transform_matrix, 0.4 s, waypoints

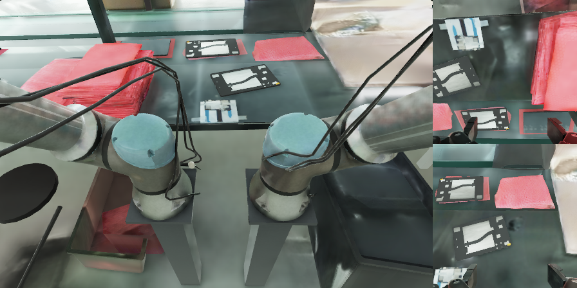R 381 -211 376, 42 1 -91, 4 -100 0, 88. L 383 188 371, 42 -6 -91, 4 100 -5, 87. Camera -343 -10 565, 68 3 -74, 2 -100 -2
right matrix: 0.907 0.036 0.420 0.381 0.034 -0.999 0.013 -0.211 0.420 0.002 -0.907 0.376; gripper: 0.088
left matrix: -0.908 0.036 0.417 0.383 0.014 0.998 -0.058 0.188 -0.418 -0.047 -0.907 0.371; gripper: 0.087

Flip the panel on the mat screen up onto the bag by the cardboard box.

right matrix: 0.947 0.242 0.210 0.449 0.231 -0.970 0.078 -0.210 0.223 -0.025 -0.975 0.232; gripper: 0.061
left matrix: -0.968 0.029 0.249 0.419 -0.036 0.967 -0.253 0.123 -0.248 -0.254 -0.935 0.228; gripper: 0.042
